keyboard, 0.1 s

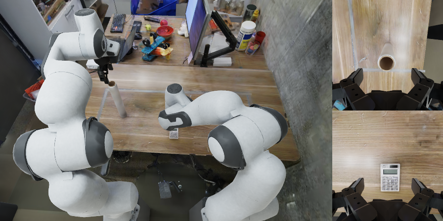R 34 988 543, 1 100 2, 100 -1 -4, 85. L -292 697 648, 0 100 1, -5 1 -100, 85. Camera 1090, -1 85 53, 100 1 0

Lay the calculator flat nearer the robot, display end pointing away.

R> f1
